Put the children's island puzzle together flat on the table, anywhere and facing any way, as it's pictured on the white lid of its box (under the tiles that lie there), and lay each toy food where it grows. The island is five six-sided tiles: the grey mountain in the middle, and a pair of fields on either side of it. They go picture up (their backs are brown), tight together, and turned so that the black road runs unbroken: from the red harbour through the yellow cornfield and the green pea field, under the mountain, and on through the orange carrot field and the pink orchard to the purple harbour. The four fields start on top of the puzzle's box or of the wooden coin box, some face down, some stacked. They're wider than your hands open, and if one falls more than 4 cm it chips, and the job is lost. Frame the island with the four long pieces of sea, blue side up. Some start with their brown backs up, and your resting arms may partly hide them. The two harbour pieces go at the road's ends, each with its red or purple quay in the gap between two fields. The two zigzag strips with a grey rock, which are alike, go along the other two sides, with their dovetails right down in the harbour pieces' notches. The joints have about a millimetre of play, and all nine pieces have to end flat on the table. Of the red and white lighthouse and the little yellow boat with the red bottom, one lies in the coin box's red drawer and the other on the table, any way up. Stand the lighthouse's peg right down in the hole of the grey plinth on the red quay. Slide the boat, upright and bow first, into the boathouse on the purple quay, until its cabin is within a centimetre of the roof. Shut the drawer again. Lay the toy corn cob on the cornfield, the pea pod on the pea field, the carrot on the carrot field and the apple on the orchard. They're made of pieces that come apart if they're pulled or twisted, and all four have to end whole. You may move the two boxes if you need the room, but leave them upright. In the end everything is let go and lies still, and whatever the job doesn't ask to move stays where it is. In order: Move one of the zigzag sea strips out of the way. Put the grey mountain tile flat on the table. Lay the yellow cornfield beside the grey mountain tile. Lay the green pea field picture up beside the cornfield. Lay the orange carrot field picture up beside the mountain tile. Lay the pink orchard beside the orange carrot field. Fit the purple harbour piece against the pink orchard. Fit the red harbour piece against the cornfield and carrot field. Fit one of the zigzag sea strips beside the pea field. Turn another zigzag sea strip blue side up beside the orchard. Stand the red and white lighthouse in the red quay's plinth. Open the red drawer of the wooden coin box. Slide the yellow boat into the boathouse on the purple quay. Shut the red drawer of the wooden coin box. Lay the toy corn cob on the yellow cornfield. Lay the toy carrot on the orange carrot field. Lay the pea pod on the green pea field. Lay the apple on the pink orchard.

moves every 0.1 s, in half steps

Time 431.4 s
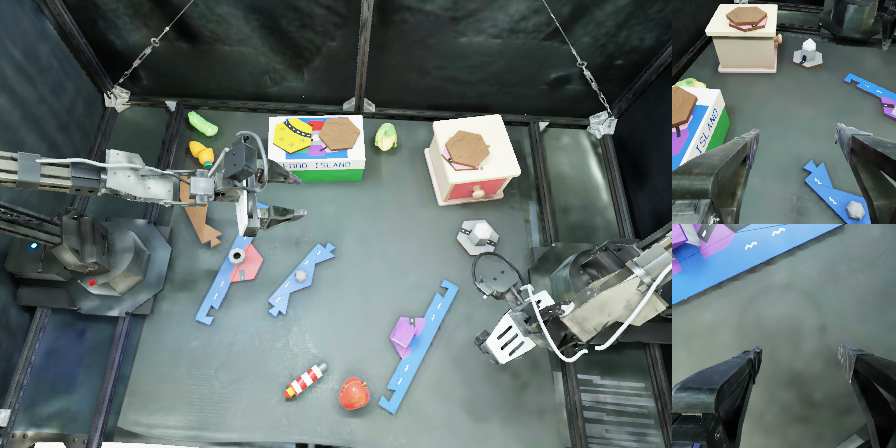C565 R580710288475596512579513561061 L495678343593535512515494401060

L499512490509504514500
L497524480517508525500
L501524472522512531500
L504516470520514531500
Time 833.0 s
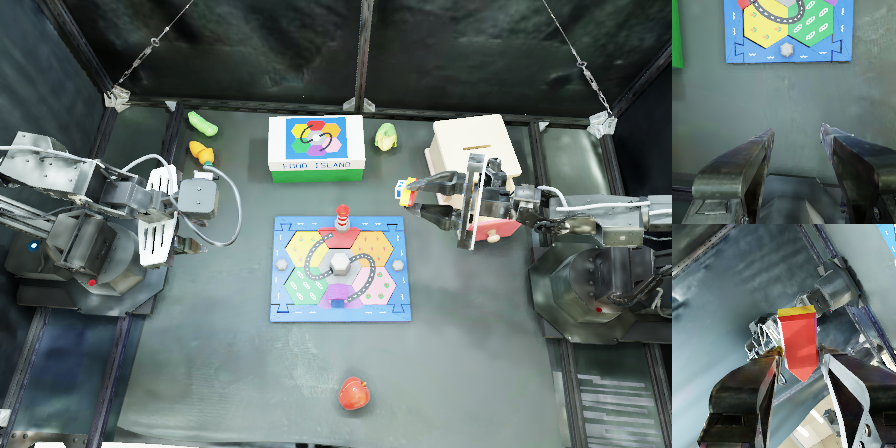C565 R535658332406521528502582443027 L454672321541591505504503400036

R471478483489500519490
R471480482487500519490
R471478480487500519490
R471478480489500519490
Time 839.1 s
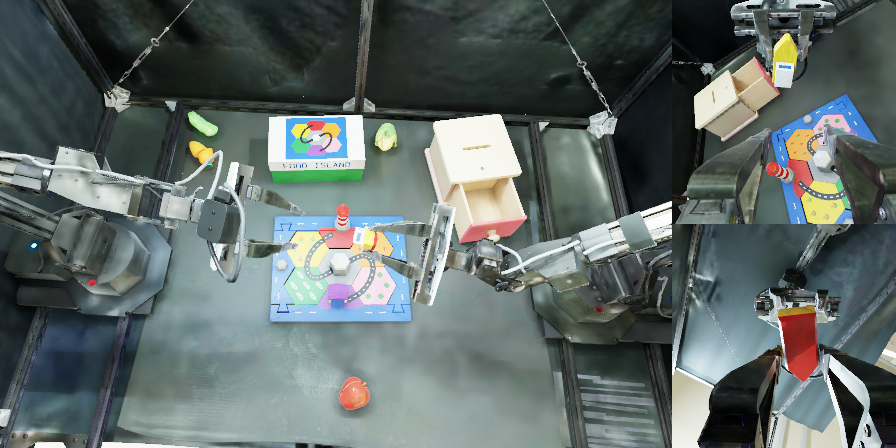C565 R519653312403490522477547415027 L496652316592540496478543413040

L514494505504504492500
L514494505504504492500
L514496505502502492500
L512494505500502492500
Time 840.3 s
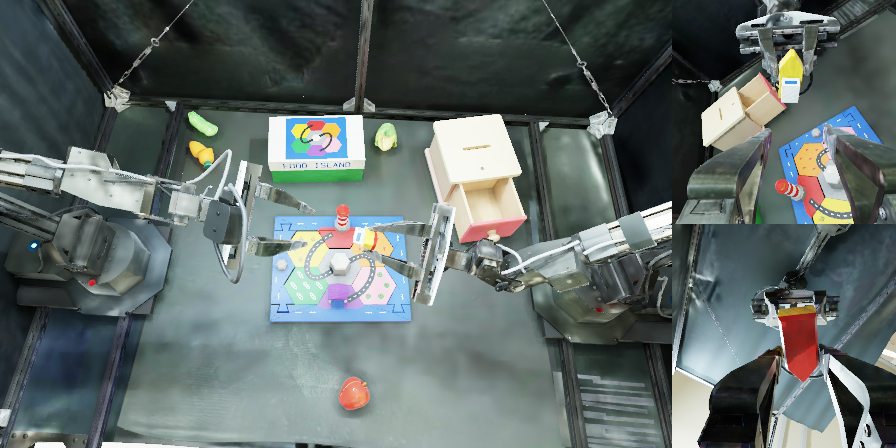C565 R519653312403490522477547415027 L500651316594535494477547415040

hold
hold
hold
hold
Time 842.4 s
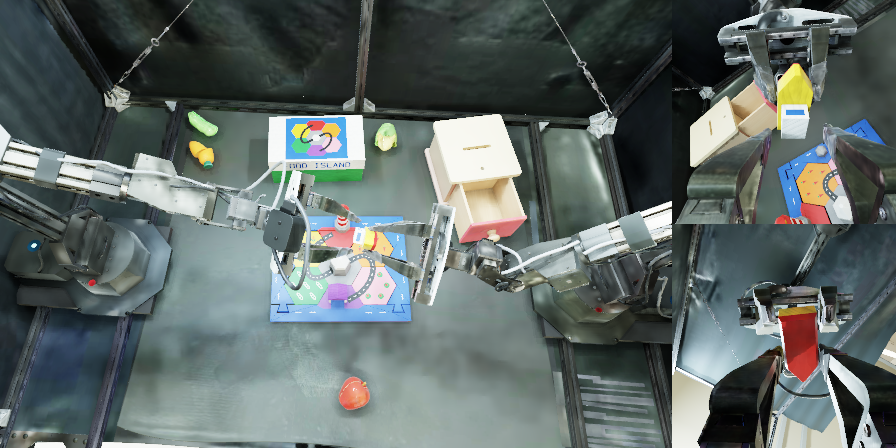C565 R519653312403490522476547415027 L517658316593536493475547416040

L510490499
L508488498
L508490498
L506488496
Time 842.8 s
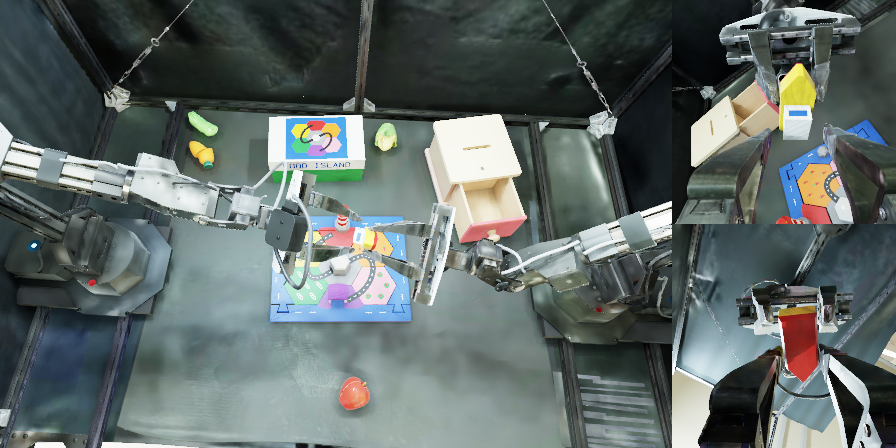C565 R519653312403490522476547415027 L518658317593535493476547415040

L506490496
L504492496
L504496496
L502496496
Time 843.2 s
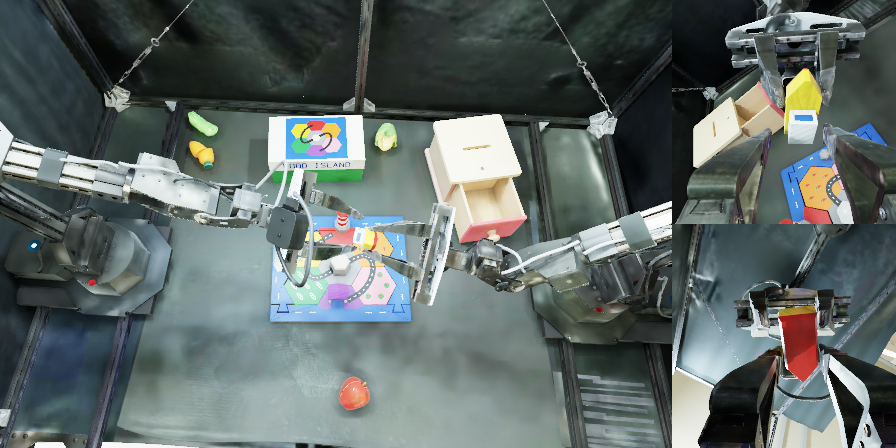C565 R519653312403490522476547415027 L518657317594534494477547415040

L500500494
L500498496
hold
hold
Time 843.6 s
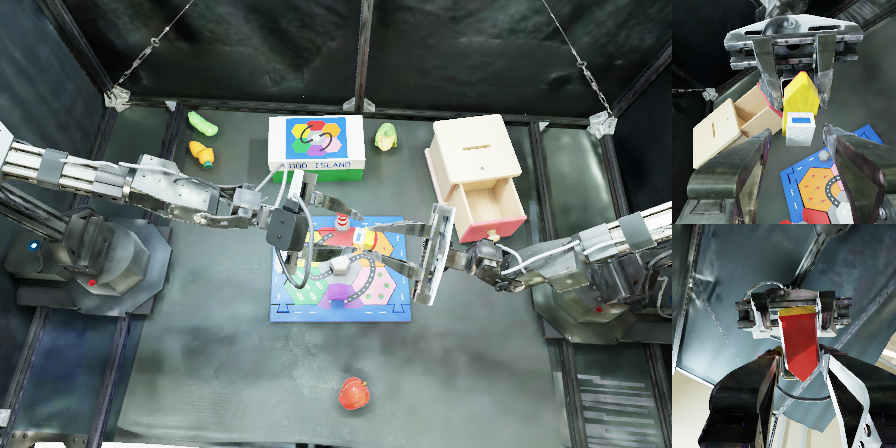C565 R519653312403490522476547415027 L518657316594534493477547415040

L500500500500500500460
L500500500500500500460
L500500500500500500474
L500498502500500500480
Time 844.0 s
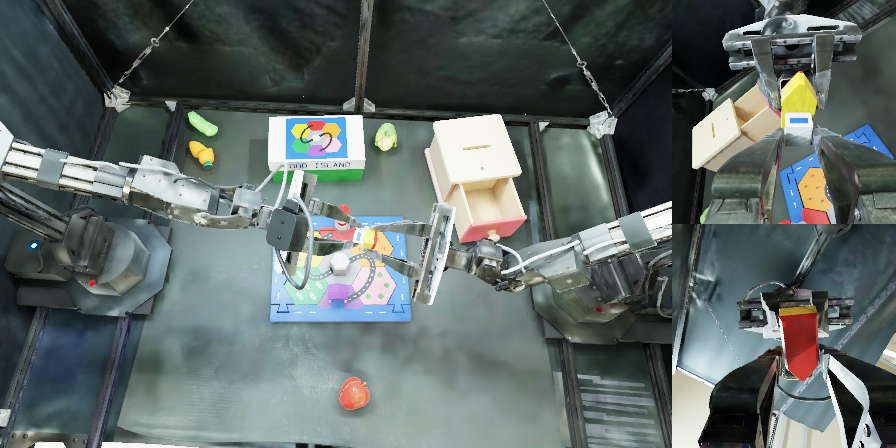C565 R519653312403490522476547415027 L518657316594534493477547415020

L500500502500500500480
L500500502500500500480
hold
hold
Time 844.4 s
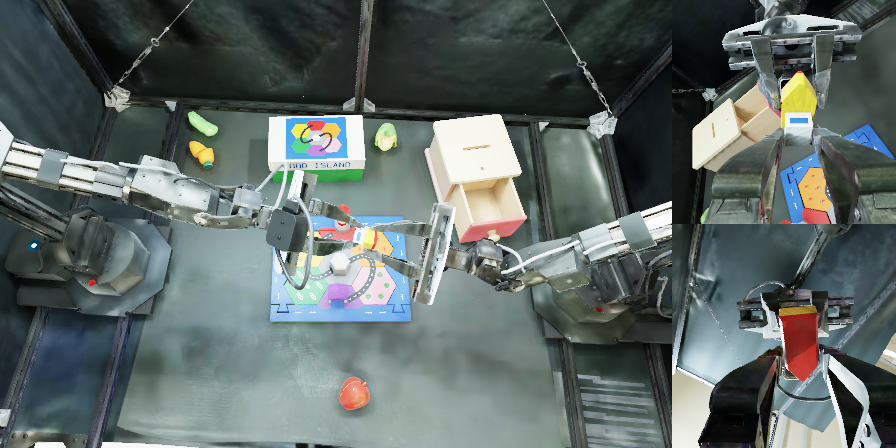C565 R519653312403490522476547415027 L518657316594534493477547415020

hold
hold
hold
hold
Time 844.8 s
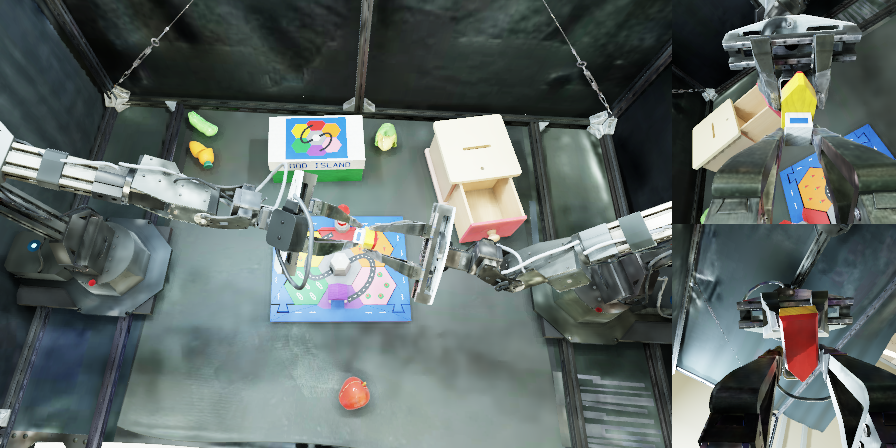C565 R519653312403490522476547415027 L518657316594534493476547415020

hold
R500502500500500500520
R500502500500500500520
R500500500500500500516
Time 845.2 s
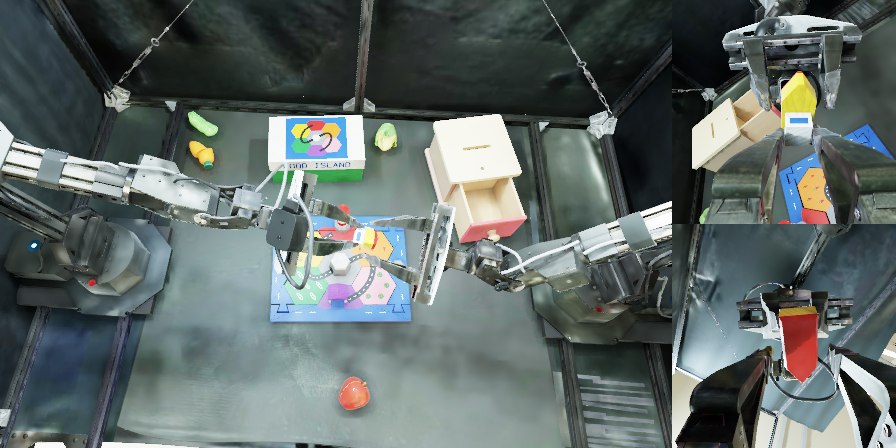C565 R519653312403490522476547415043 L518657316594534493477547415020

hold
hold
hold
hold
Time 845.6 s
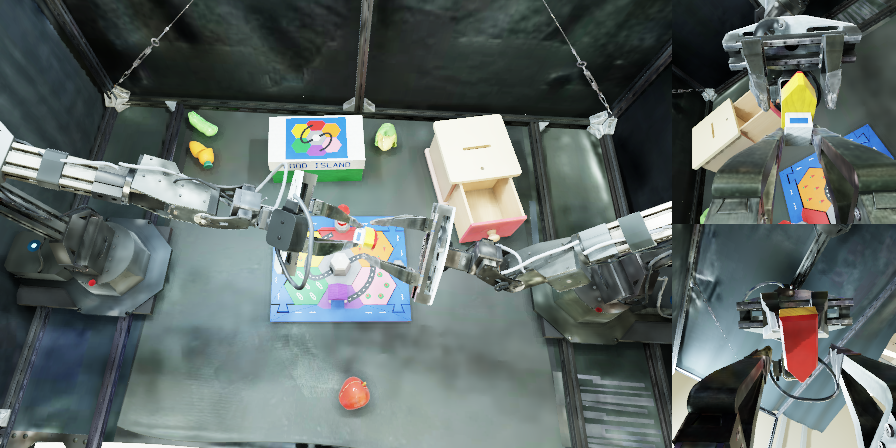C565 R519653312403490522476547415044 L518657316594534493476547415020

R508500498
R516502497
R524502495
R528500493
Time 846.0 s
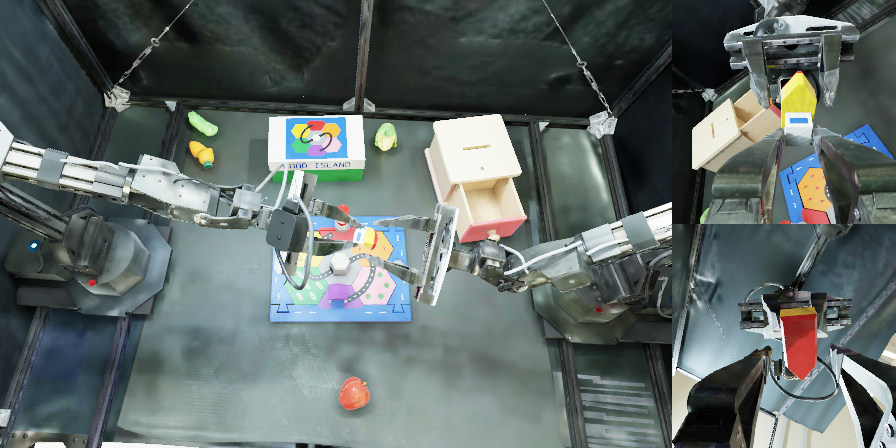C565 R521654312403491522476547415044 L518657316594534493476547415020

R532498490
R536500490
R540502492
R540504492
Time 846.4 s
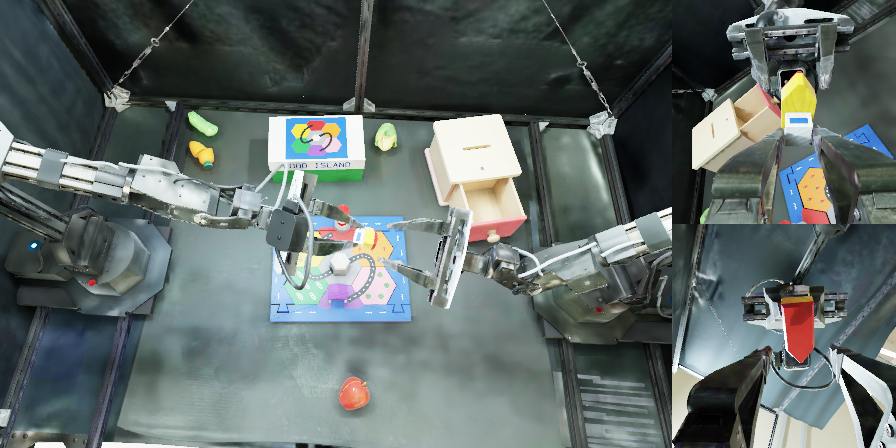C565 R526654311403490522476547415044 L518657316594534493476547415020

R536502492
R536502496502496494500
R538502498503494488500
R538502500503492484500
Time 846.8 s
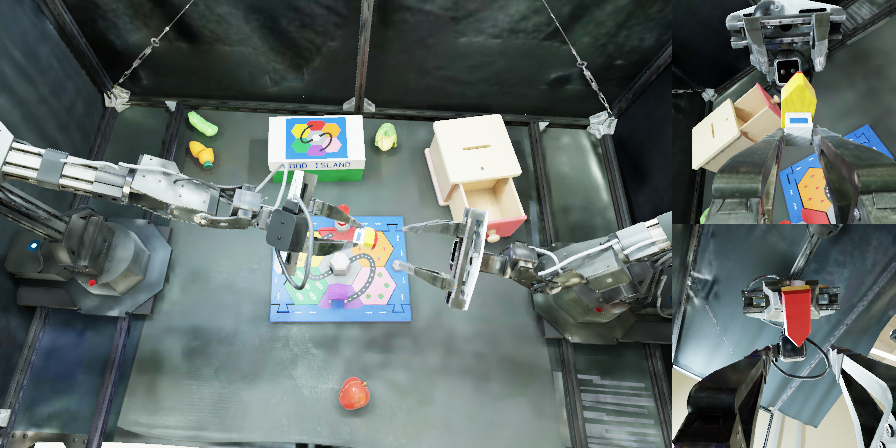C565 R532653309402494519481549415044 L518657316594534493476547415020

R536506504503494482500
R536506508505494480500
R537508510507492478500
R537508512507492478500
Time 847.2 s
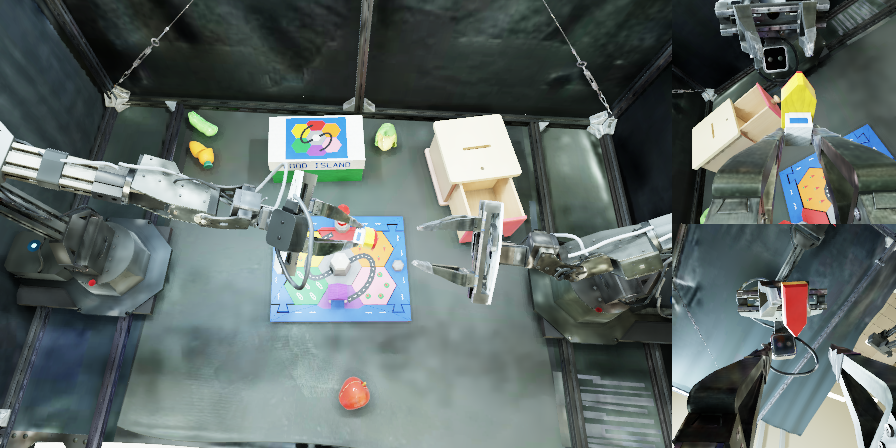C565 R538653309401504513491553416044 L518657316594534493476547415020

R533510510505492480500
R532510508507492480500
R534510508509490480500
R535508510509490480500
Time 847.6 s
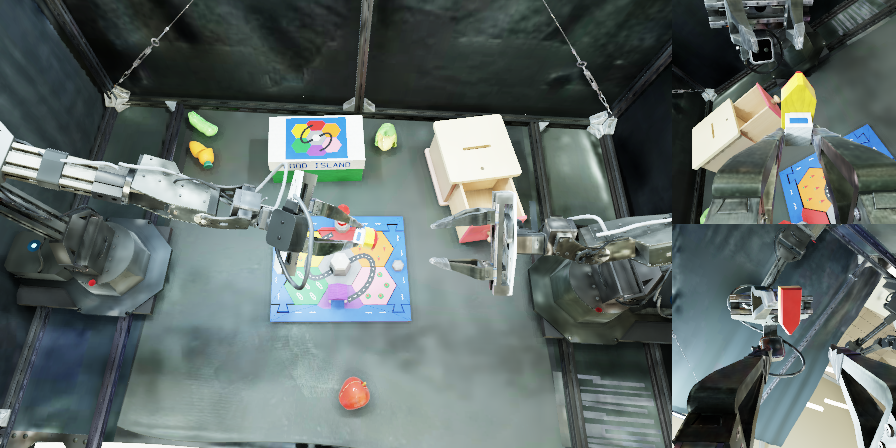C565 R544653310401515507503557418044 L518657316594534493476547415020

R531506510509492481500
R530504508509492481500
R528498507509490483500
R528498509509490483500
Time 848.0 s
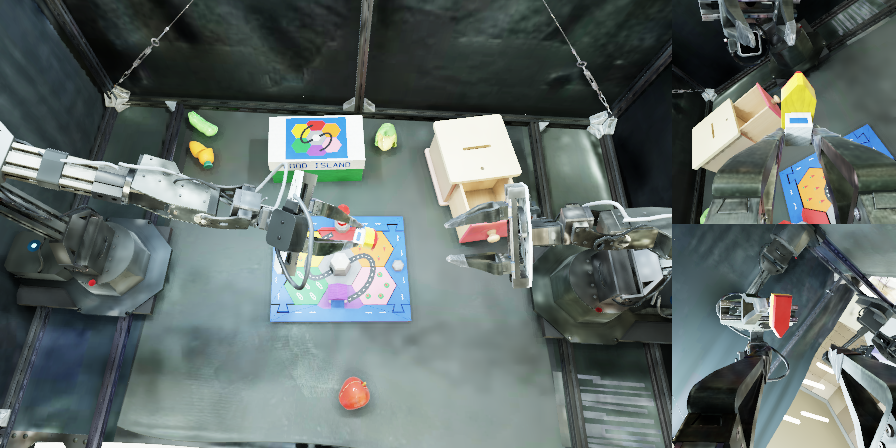C565 R550654311404526503514562423044 L518657316594534493476547415020

R526498509507490484500
R516496507499494490500
R514496503498496492500
R514494501499494490500
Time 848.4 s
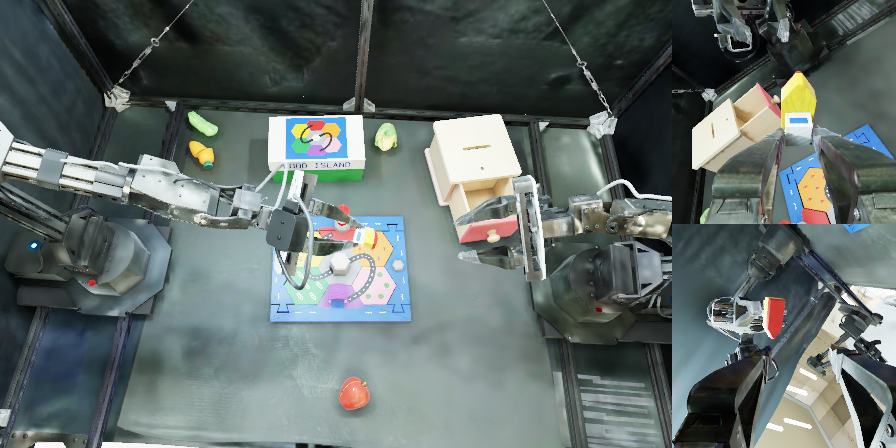C565 R554654312406533499522563426044 L518657316594534493476547415020

R516496503503492490500
R516496507505494490500
R514496505503496490500
R512496501503496490500
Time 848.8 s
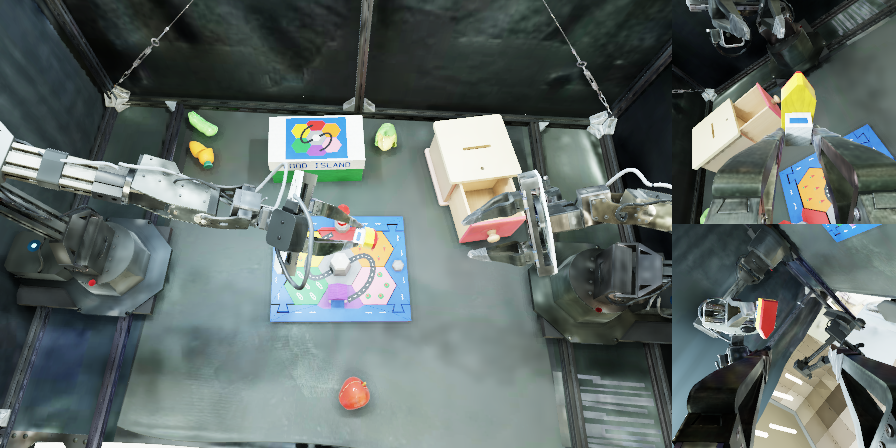C565 R557654312408539497529564429044 L518657316594534493476547415020

R510498503502496492500
R508498504502496492500
R508496506502498494500
R506494502500496494500
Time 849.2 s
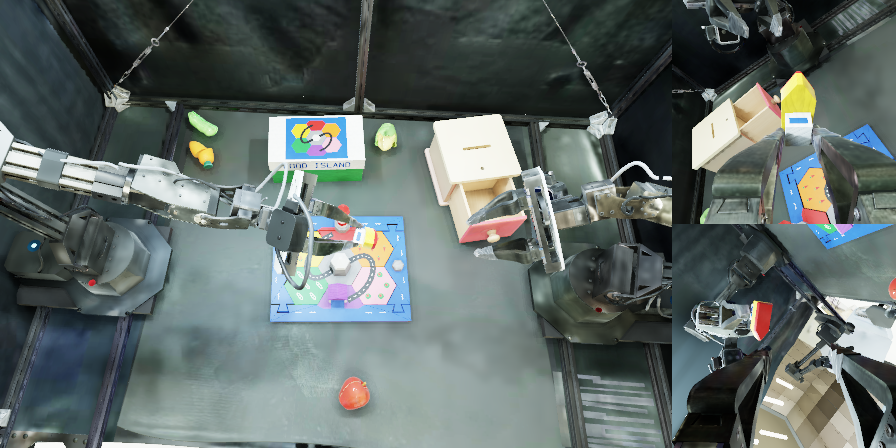C565 R559654313410543495534564431044 L518657316594534493476547415020

R506496502500496494500
R506496504500498494500
R506496504502498494500
R506498504502496494500
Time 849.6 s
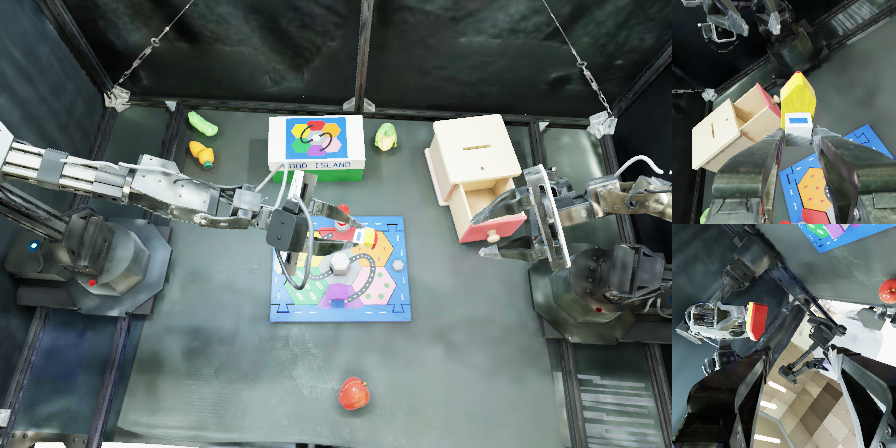C565 R560654313412547494538563433044 L518657316594534493476547415020

R506498504502496496500
R506496504500498496500
R506494502500498494500
R506494502500496494500
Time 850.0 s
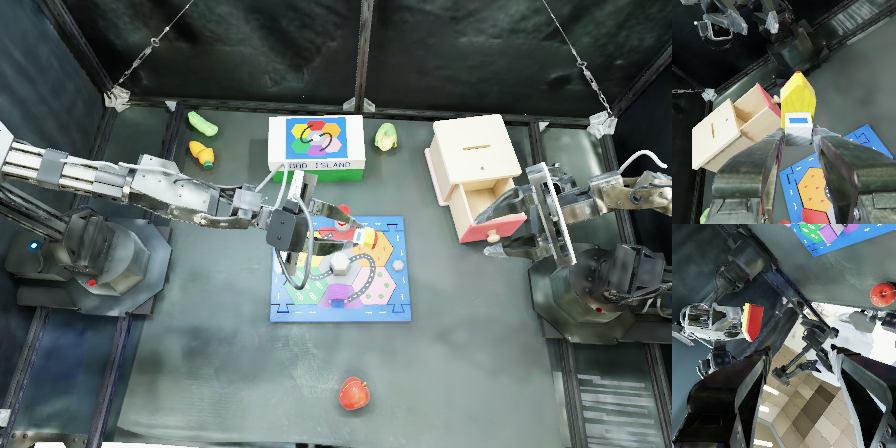C565 R562654313413549493542563435044 L518657316594534493476547415020

R506496502500496494500
R504498504
R500496502
R498496500
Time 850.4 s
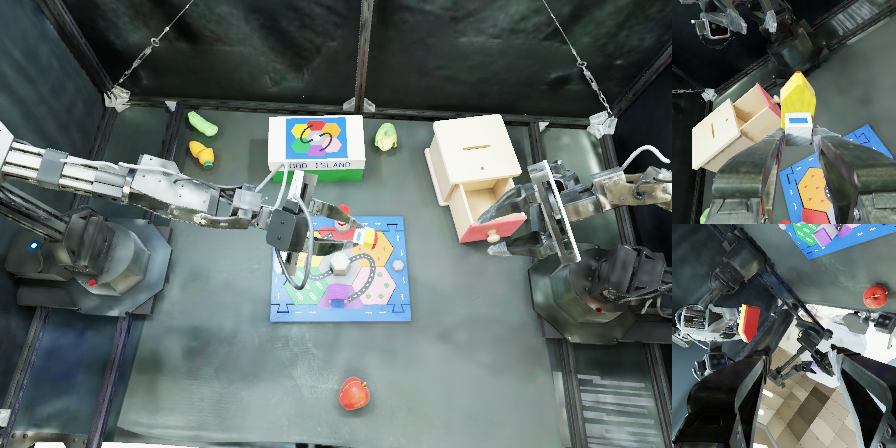C565 R563654313415551492544563436044 L518657316594534493476547415020

R496494500
R496494500
R496496500
R496498500
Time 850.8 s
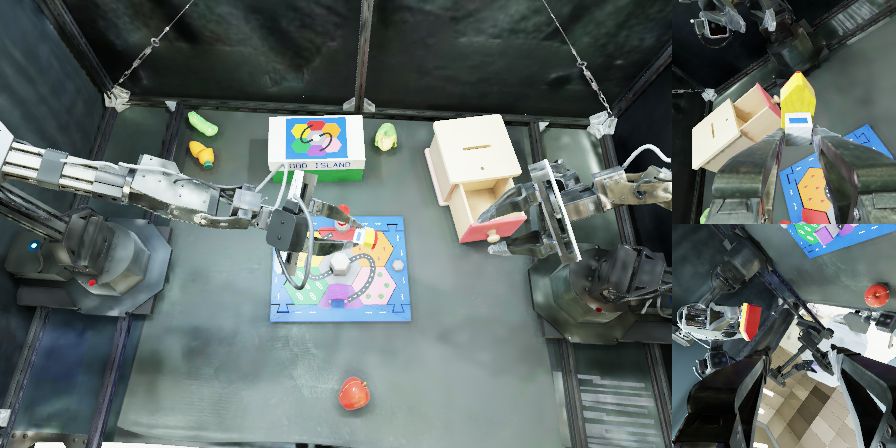C565 R563654313414551492543563435045 L518657316594534493476547415020

hold
hold
hold
hold
L495500484486498505490
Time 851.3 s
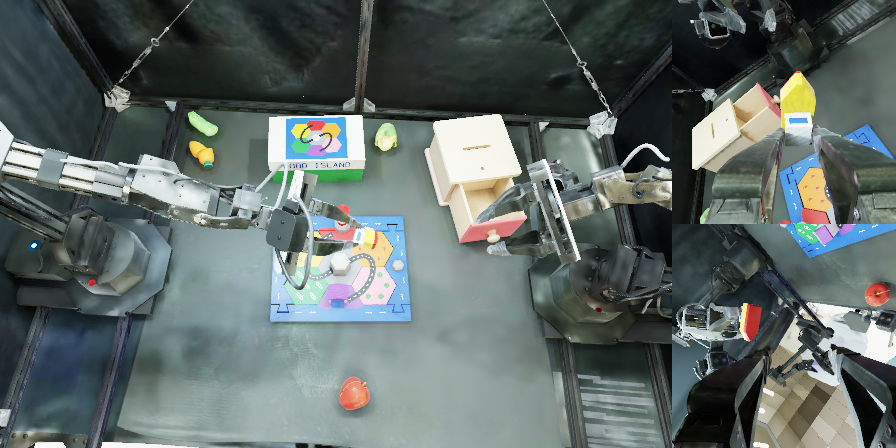C565 R563654313414551492544562435045 L518657316594535493477546414020

L492500466470498510490
L490500454463496514490
L487496449461496514490
L487492449461496516490
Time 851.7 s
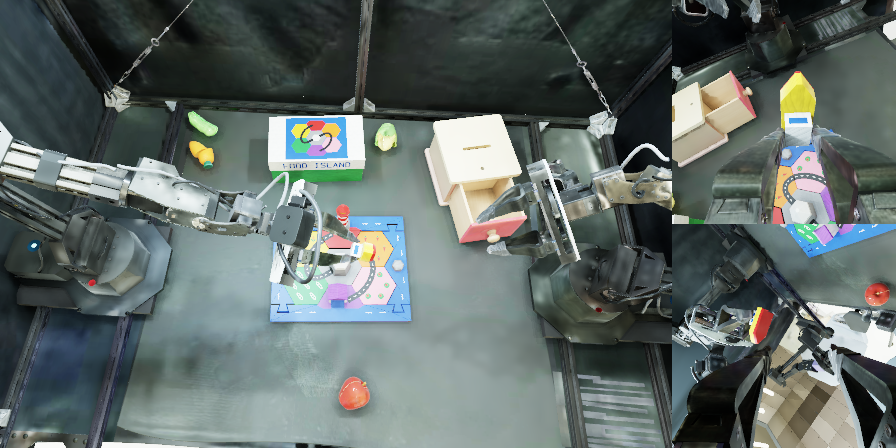C565 R563654313414551492544562435045 L517659309590541487477522405020

L487490449463496516490
L485496451465496518490
L485498453465494518490
L488504455467494520490
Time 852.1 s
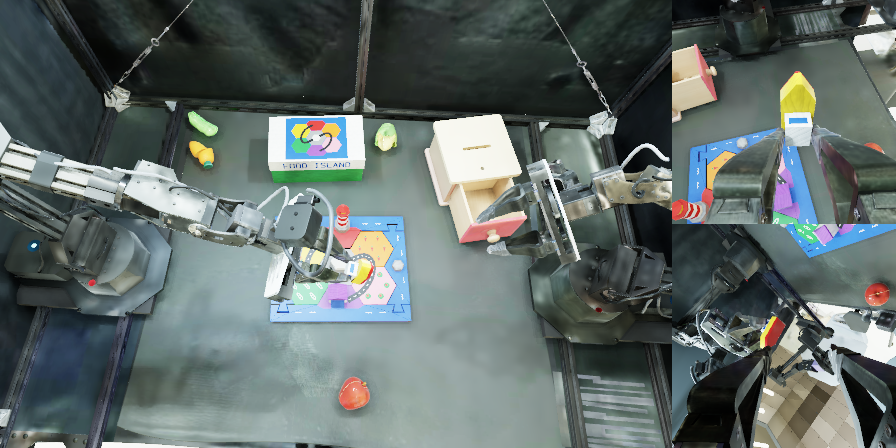C565 R563654313414551492544562435045 L514659301586548481480497402020

L490512458469494522490
L492524464469490526490
L492532468471488528490
L493536474474488529490
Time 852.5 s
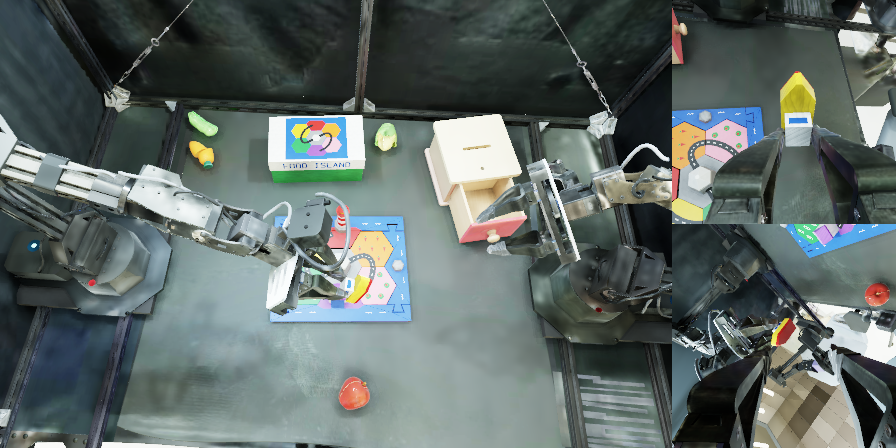C565 R563654313414551492544562435045 L513664296579557477490474404020

L495538478476488529490
L495538484476484529490
L495540486476482529490
L497540488478482529490
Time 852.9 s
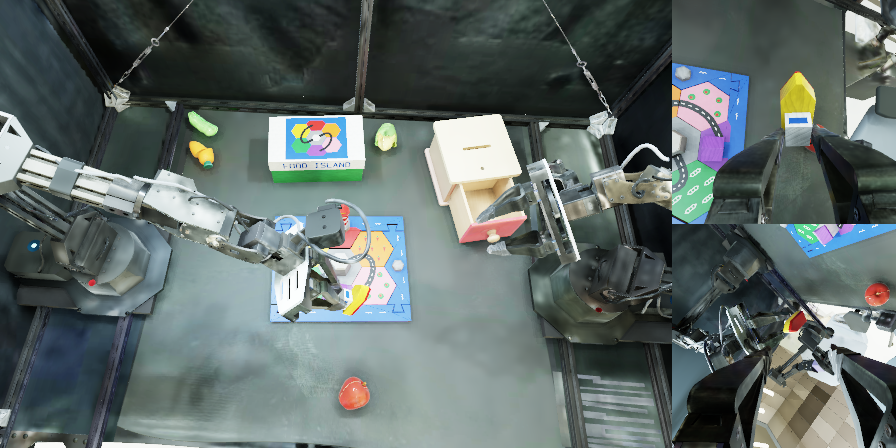C565 R563654313414551492544562435045 L512671293570566475507458409020

L497540490478482529490
L498540494480480529490
L498538496480480529490
L498538500482478529490
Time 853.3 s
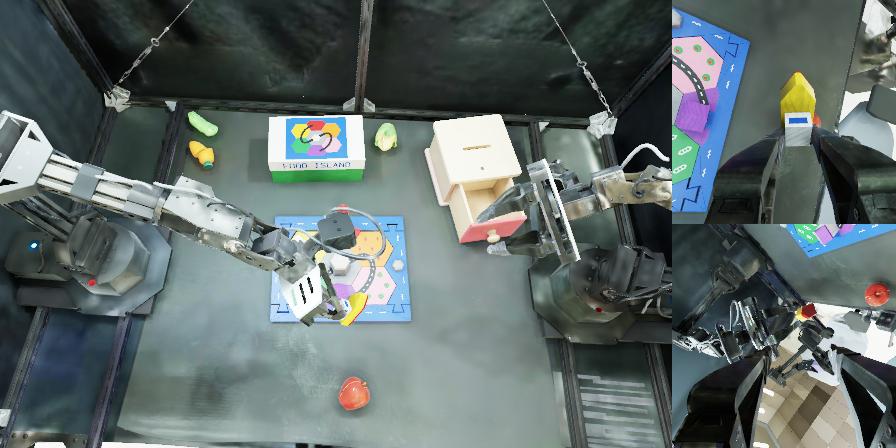C565 R563654313414551492544562435045 L511678291561575473527449418020

L500538504482476529490
L500538504482476529490
L498538506483476529490
L498536506483476529490
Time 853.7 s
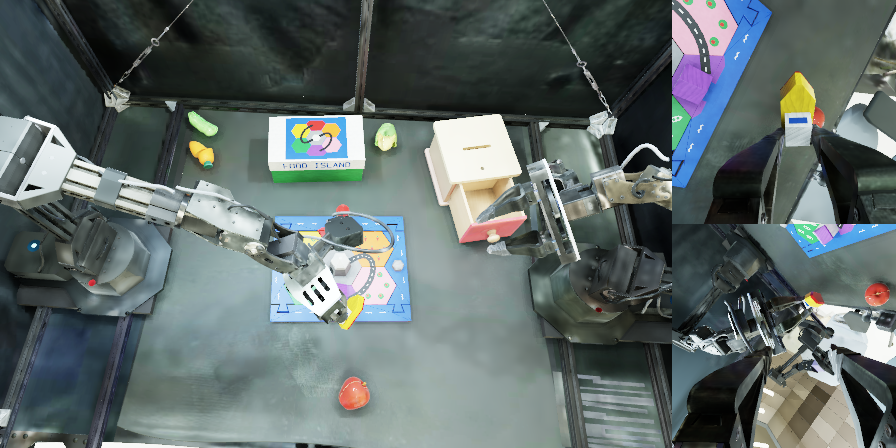C565 R563654313414551492544562435045 L511685290550582472548447430020

L498536504484476531490
L500536506484474531490
L498536506485474529490
L498536506487474529490
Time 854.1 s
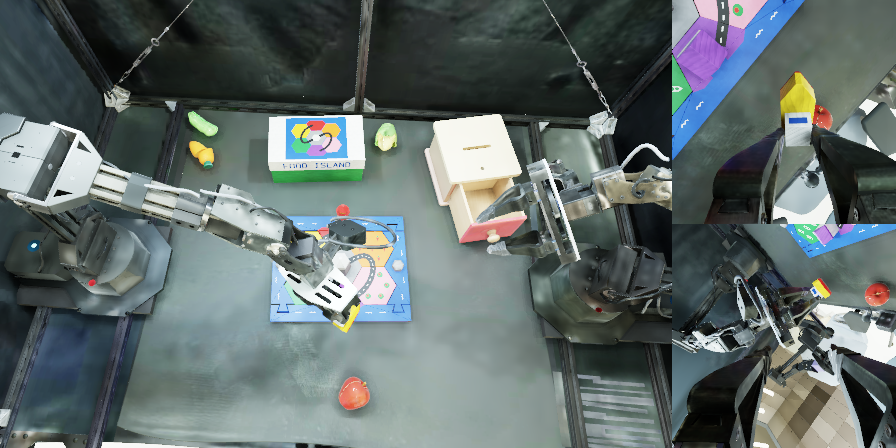C565 R563654313414551492544562435045 L510692290539587471568452446020

L498536504488474531490
L498536504488474531490
L496536506488472531490
L496534506488472531490
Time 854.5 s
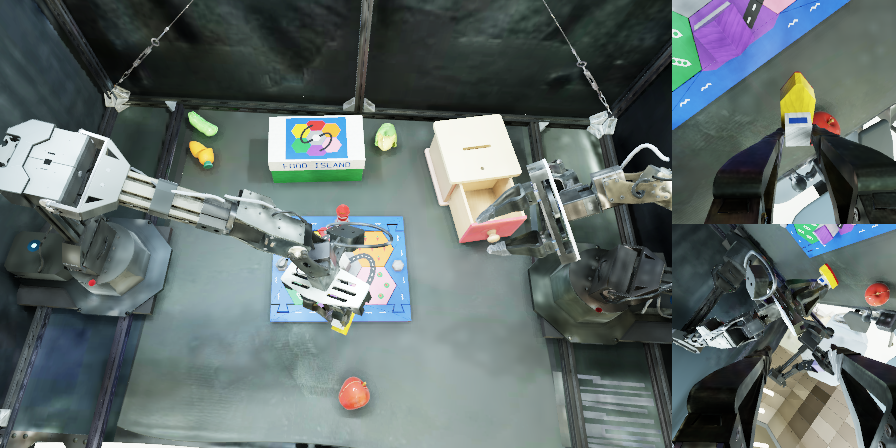C565 R563654313414551492544562435045 L510699290527591470585463463020

L496534506488472531490
L496536506490474531490
L496534504490472531490
L498520506493482520490
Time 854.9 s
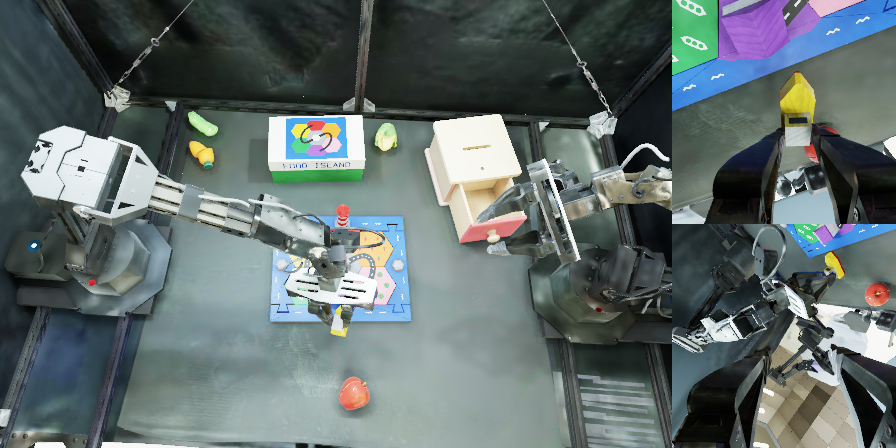C565 R563654313414551492544562435045 L510705290515593468595477480020

L496518504495484518490
L496516506495484518490
L496518506495484518490
L496510506497490512490
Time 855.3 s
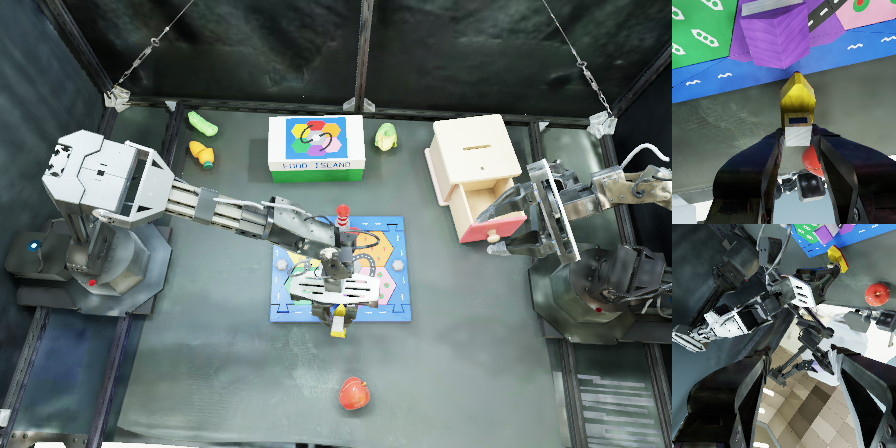C565 R563654313414551492544562435045 L509709290509594467599487490020

L496508506497490512490
L496508504497490512490
L496512506497488514490
L496512506497486514490
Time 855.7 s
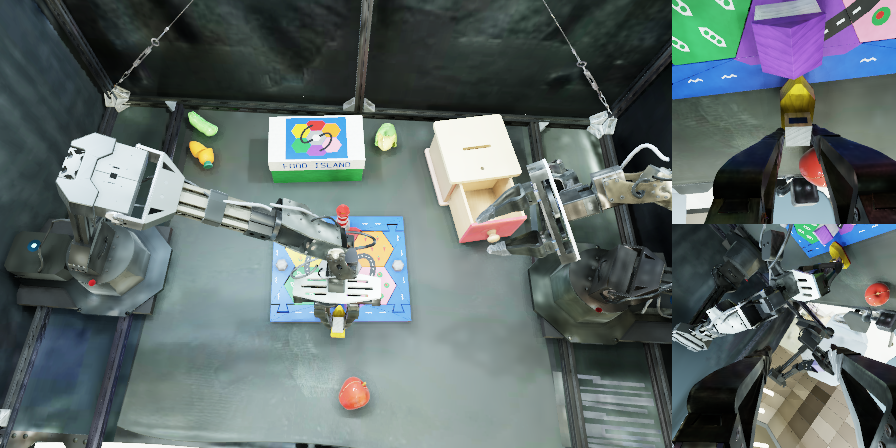C565 R563654313414551492544562435045 L509711291504594466600494497020

L496508506497490512490
L496502506498494508490
L498496506
L498494504
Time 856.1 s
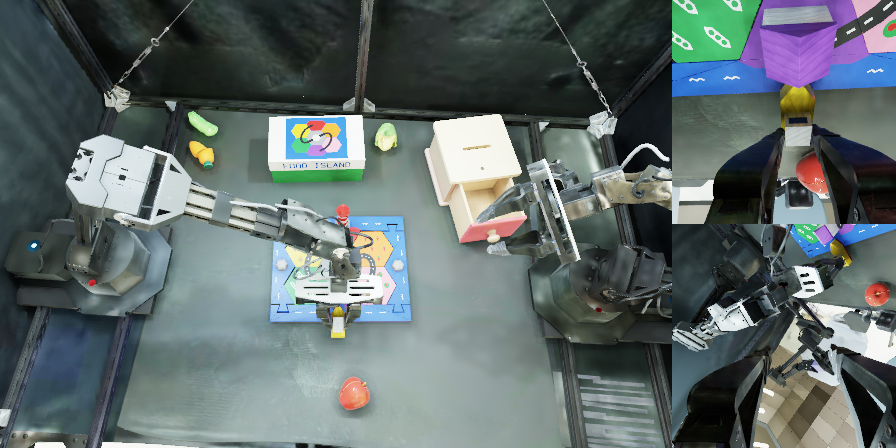C565 R563654313414551492544562435045 L509712291502594465600498501020

L496494504
L496496504
L496496504
L498496502
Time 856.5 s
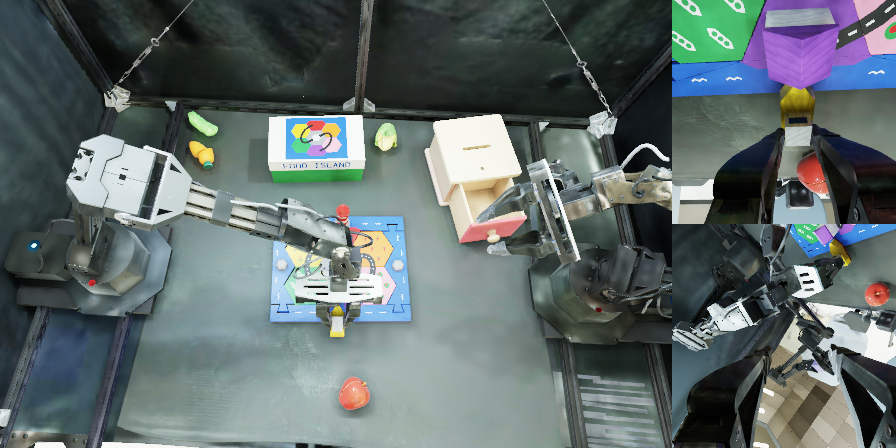C565 R563654313414551492544562435045 L509712291501594465600499501020

L500496502
L500496502
L500496500
L500496500
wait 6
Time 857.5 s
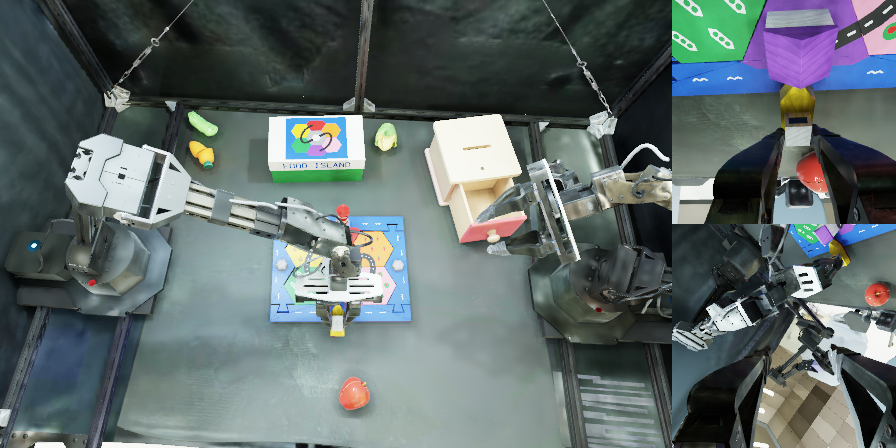C565 R563654313414551492544562435045 L509712291501594465600499501019

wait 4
L502504504
L502508506
L502510508498500500490
L505514512
L503514510
L500514506
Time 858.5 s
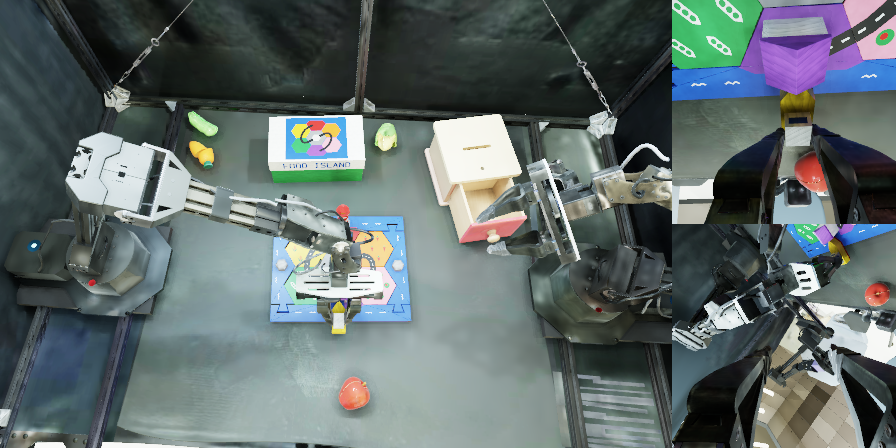C565 R563654313414551492544562435045 L510712293503593464600498501019

L498514502
L498514502
L498514502
L498514502
L498514502
L500508502
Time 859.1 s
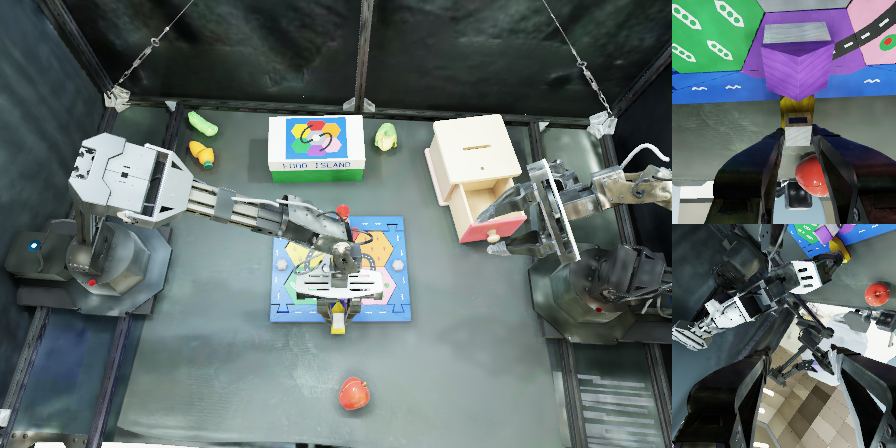C565 R563654313414551492544562435045 L510713293502593464600499501019

L500506500
hold
L500502506
L501500510
L501500518
L501498524
